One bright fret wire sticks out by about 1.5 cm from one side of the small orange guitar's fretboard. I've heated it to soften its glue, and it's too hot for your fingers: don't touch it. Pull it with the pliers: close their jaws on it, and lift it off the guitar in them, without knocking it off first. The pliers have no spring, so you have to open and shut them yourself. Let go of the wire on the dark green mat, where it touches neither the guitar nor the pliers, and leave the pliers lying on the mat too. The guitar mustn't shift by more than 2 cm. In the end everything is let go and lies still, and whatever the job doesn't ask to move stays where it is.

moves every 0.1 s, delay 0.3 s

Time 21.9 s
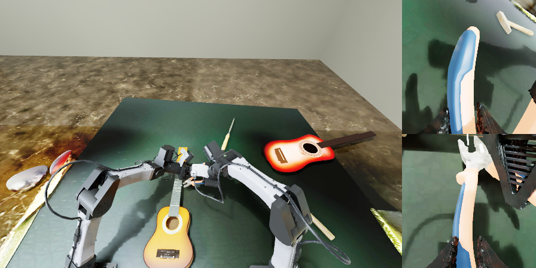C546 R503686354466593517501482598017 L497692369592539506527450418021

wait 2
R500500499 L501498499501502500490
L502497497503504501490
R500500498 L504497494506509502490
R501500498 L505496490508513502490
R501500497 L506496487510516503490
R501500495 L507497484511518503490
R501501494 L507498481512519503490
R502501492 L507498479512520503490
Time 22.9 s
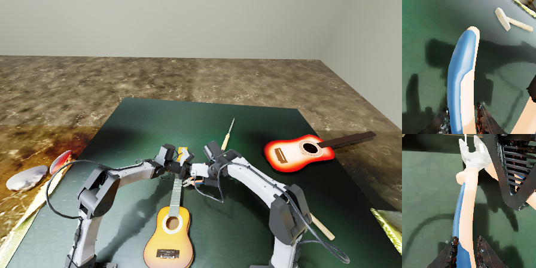C546 R503686355466592518502482598017 L498691369592540502522454414021

R502501491 L507499477512520503490
R502501491 L507499476512521503490
R502501490 L506499477511519503490
R502501490 L505500478509517502490
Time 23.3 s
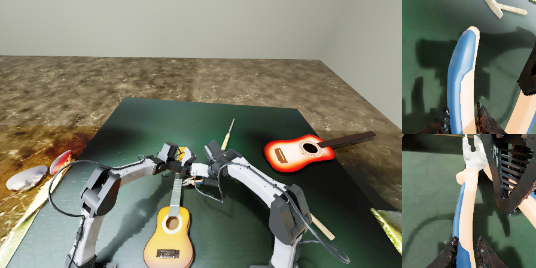C546 R503686355466592518502481598017 L499691367590543494511463408021

R502501490 L504500480507514502490
R502501490 L504499482504511501490
R501500491 L503499484503509500490
R501500491 L503498486502507500490
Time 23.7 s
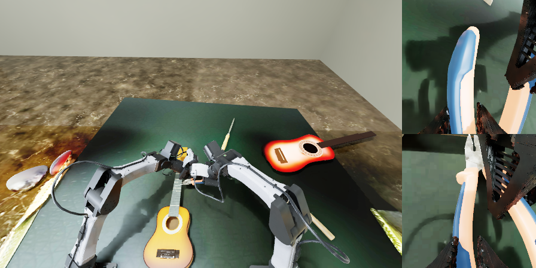C546 R503686355466592518501481598017 L500691365588546487502470404021

R501497493 L502495487501507500490
R501496494 L502494488502507500490
R500492496 L502490490502506500490
R501490496 L502488490502506499490
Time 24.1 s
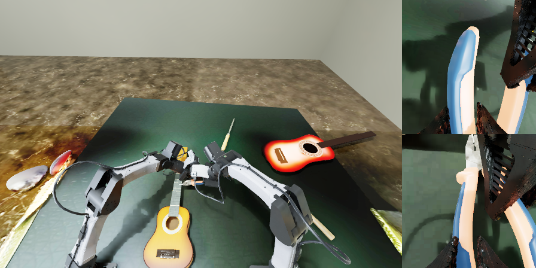C546 R503687354466592517501482598017 L500691363587547485499472404021

R503485497 L504483491502506499490
R505481497 L506479491502506499490
R510481498 L511480492502506499490
R515485498 L516483492501505499490
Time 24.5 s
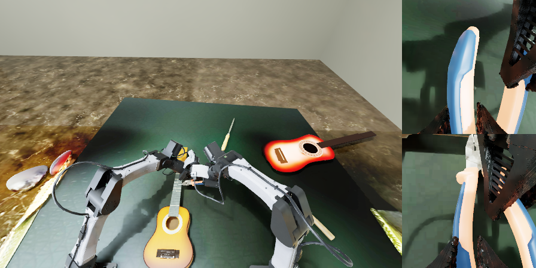C546 R503686353465592518502482598017 L500690363586548484498472404021

R515490497 L515489491501505499490
R512493498498498499490 L513492491501504499490
R508495498498498500490 L509494492501504499490
R506496498 L506495493501503499490
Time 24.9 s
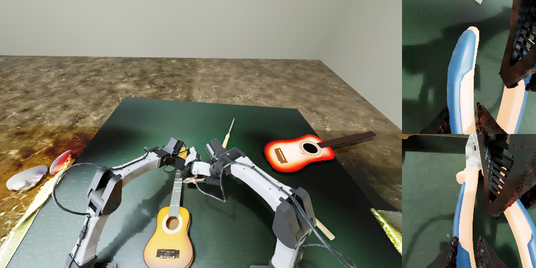C546 R506681354466592519504481598017 L503685363586548483496473404021

R504496498498498500490 L505495493501503499490
R503496498498498500490 L505495492501503499490
R503496498 L505495492501503499490
R504496498 L505495492501503499490
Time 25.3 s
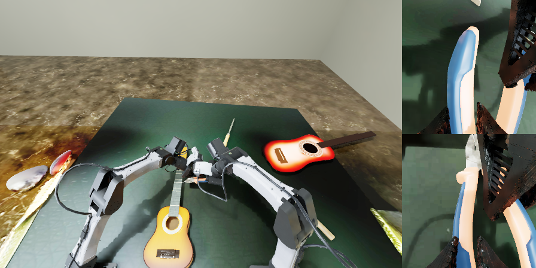C546 R507681354467592519503481598017 L504685363586548483496473404021

R502496498 L504495494501503499490
R500497499 L502495496
R499497500 L501496497
R498499500 L500498498
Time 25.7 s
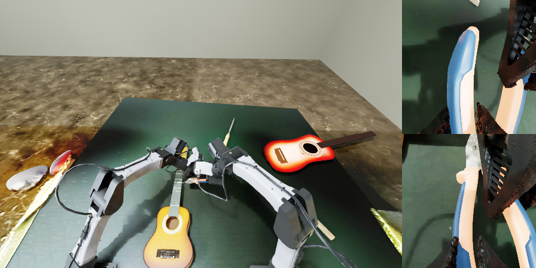C546 R508681353467593517503483598017 L505685362586548482495473404021

R497500500 L500498498
R497500501 L499498499
R498499502 L499498499
R499500502
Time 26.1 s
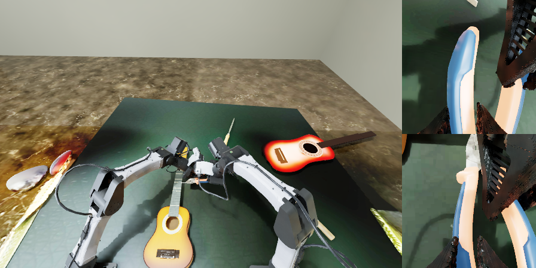C546 R508680353467593516502484599017 L505685361586548481494472404021

R498500502
R498500501
R498500502
R499500502
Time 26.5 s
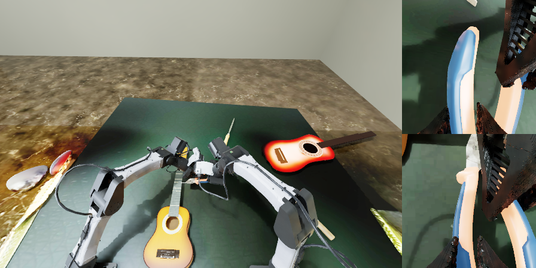C546 R508680353467593516502484599017 L505685361586548481494473404021

R503501501501499502490 L504499500500500501490
R508502501502499503490 L508500499501500502490
R520505499503499506490 L521503498502500506490
R532510497504499508490 L533507496503500509490
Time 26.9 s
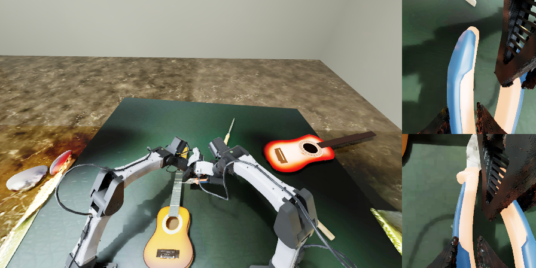C546 R508680353466593516502484599017 L505684361586548481493474404021

R541521495505499510490 L542518495503499512490
R541530495505498511490 L542528494503498514490
R529541497505497509490 L530540496502497513490
R517547500505497507490 L518548498501496511490
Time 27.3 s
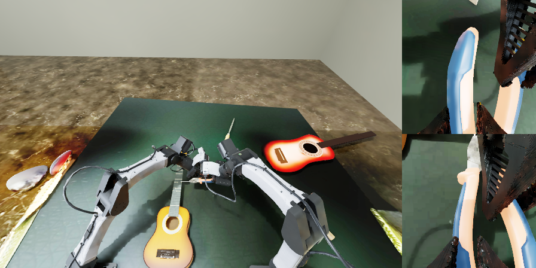C546 R517681352458589519504481598017 L514685361583553481493477403021

R507543503505498504490 L507543500501496509490
R504536505506499501490 L505537502502496506490
R503528506506499499490 L504530503502496504490
R503525506505499498490 L504527503501496503490
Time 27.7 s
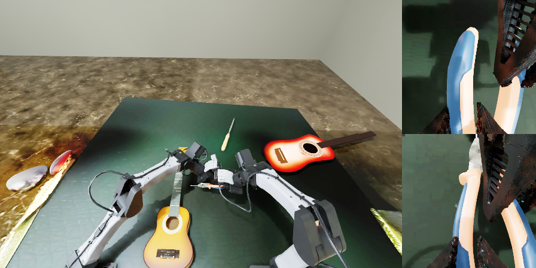C546 R525693350448583519506482598017 L521697359576562482494478403021

R504520504504500497490 L504523501500497502490
R504518503503500497490 L505520500499497502490
R504515501502500496490 L504518499499498502490
R504514501501500496490 L504516498498498502490
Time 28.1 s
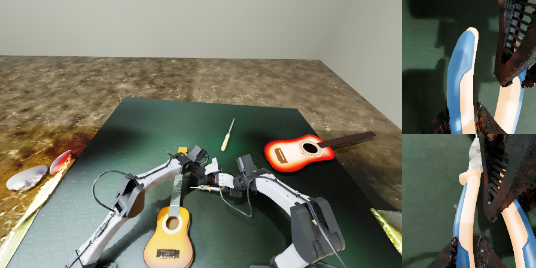C546 R525698351446581521506479598017 L521701360575564484496481402021

R504513501501500496490 L504515500497495501490
R504512500502500496490 L503514502496492500490
R504511500502500496490 L502513505494486499490
R503509500502500497490 L500509509492481498490
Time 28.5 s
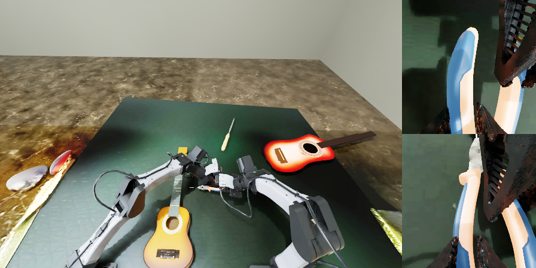C546 R525699351445581521505479598017 L521702360575564485496481402021

R500501504503500498490 L496502515491476498490
R498495507505500499490 L493494522491472498490
R497493508505501500490 L491493523491472499490
R497493508505501501490 L491492522491474500490
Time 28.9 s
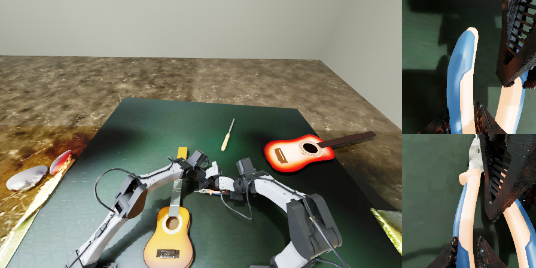C546 R527704349448584518504482598017 L523707358579560485500476403021

R498493508505501501490 L492492520493478501490
R497493507504501501490 L492493517494481502490
R497493506503501501490 L492494513494484503490
R497494504 L492494511494485503490
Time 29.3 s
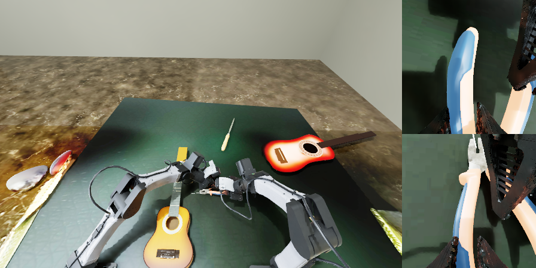C546 R527704349449584519504480598017 L522707361582556493511472405021

R497494503 L493495509494486504490
R498494503 L493495509494486504490
R498495502 L494496508495487503490
R499496501 L495498506495489503490
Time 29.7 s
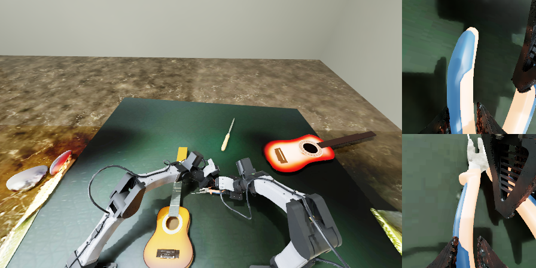C546 R527704350449584520505479598017 L522706362583556495514471405021

L497500505495492502490
L499502503496494501490
L500502502497496501490
L500502501
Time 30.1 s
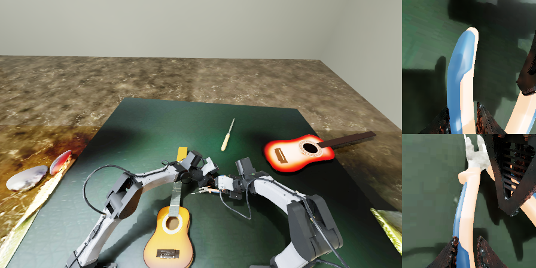C546 R526702351449583522505477597017 L520705364582558501522470407021

L501502500
L501502499
L501502499
L501502499
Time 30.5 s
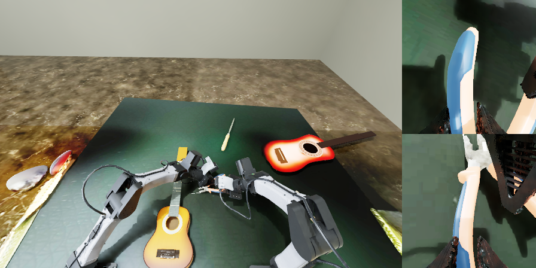C546 R526703351449583522505478597017 L520705365581558502526468409021

L501502499
L501502499
L501502499
hold
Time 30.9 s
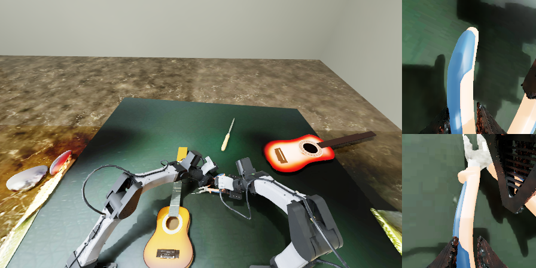C546 R526703351449583522505478597017 L520705365581558502526467409021

hold
L501501499501501500523
L501501499501501500523
L500502499501501500518
L494510504500500503500
L490515507500498505500
L490515506499498505500
L486511505499499505500
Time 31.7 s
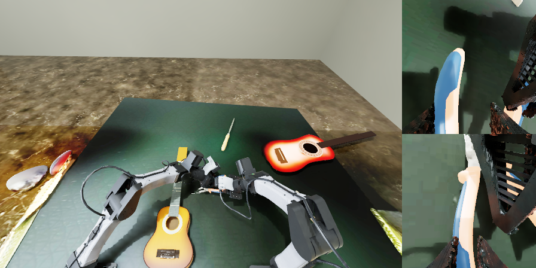C546 R526702351449583522503476597017 L523701362584555501522467408042

L480507505499499505500
L466495503499499504500
L455484499499499504500
R502496501498500503490 L446474490499500503500
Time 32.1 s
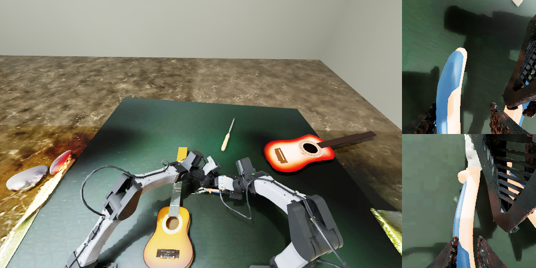C546 R526703350449583522503477597017 L522702363583555501523467408042

R504493502497499505490 L445470485
R508494502493498511490 L445475477499502502500
R513499502489496516490 L447481472498502503500
R515511500486494519490 L447486469496503504500
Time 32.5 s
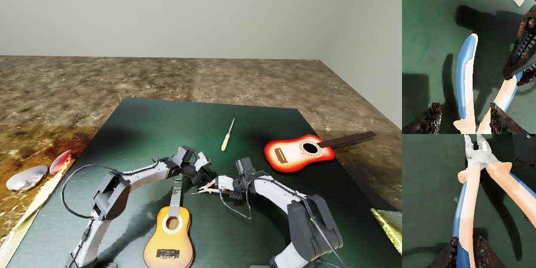C546 R526701351448583521505478597017 L508691364583555504525469409042

R513519496485492522490 L447487469496503504500
R510523493485490524490 L450490471496502504500
R508522492486490525490 L453493471495502504500
R504519492490491521490 L465501475495502505500
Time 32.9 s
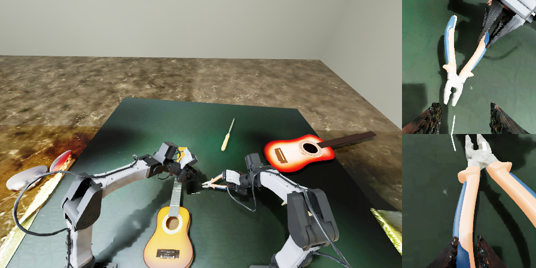C546 R533703355436576514509490599017 L493679358584554505525470408042

R501515489493492517490 L474508479494503505500
R497510486496494512490 L483516484493503505500
R496508487497495509490 L488521487493502505500
R495506487497496507490 L491522489493501505500
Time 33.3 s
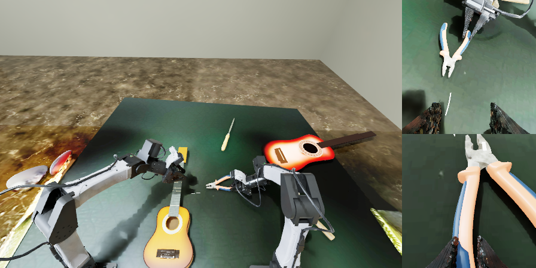C546 R538712357424565503506502600017 L482670353584554506525472407042

R497507488497497506490 L492520490494501504500
R497505489496498506490 L493518490494501504500
R497504489496498506490 L493518491494501504500
R497503489496499506490 L494514493495501503500
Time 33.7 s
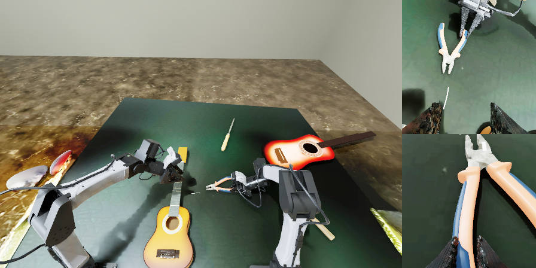C546 R537713357422563501503502600017 L481671352583555505524471407042

R497502490497499505490 L496509496497501502500
R497502490497499505490 L498506498
R497502490497499505490 L499504499
R498502490497499504490 L500503500
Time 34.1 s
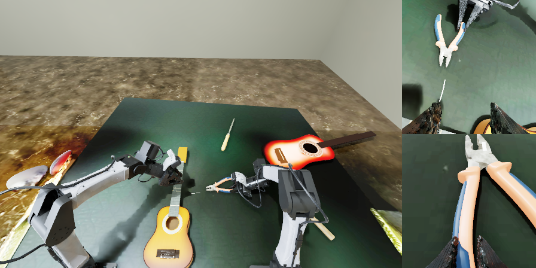C546 R537714356422562501502502600017 L479674350582557502524468408042

R499503490496499503490 L500503500
R499504490496499502490 L500503500
R499504491496499501490 L500503501
R499502493497500500490 L501502501
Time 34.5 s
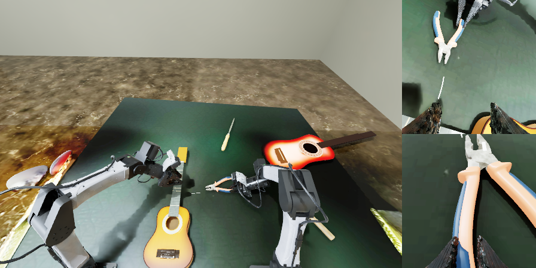C546 R537713356420560501502501600017 L479674350582558501524468408042

R500500496
hold
hold
hold
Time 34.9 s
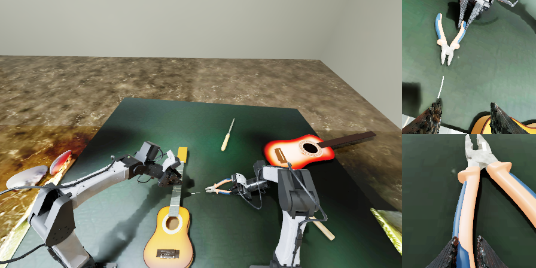C546 R537715354419559498501504600017 L479675350582558501524468408042

hold
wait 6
R500499501500500500530
R500499501500500500530
R500499501500500500523
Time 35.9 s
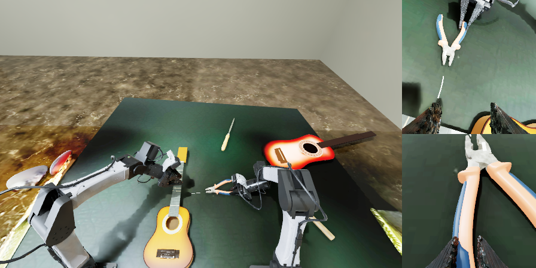C546 R537715354419559498501505600017 L479675350582558501524468409042

hold
R502501501
R502501501
R501496501
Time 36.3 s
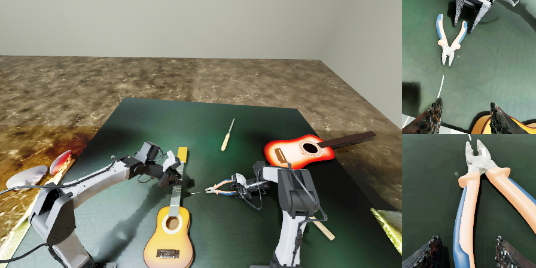C546 R536714354418557498501505600045 L479675350582558501524467409042

R501490502
R502474501
R503459502
R509448496502500498500
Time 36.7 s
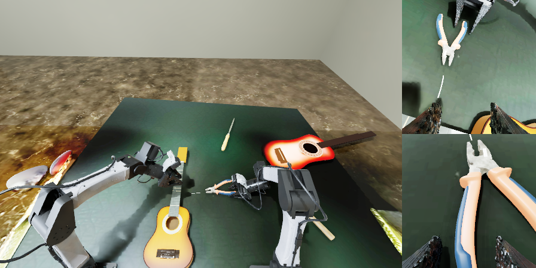C546 R536714353418557497501506600045 L479675350582558501524467409042

R516445488
R517458483
R515472482
R509488486499497498500
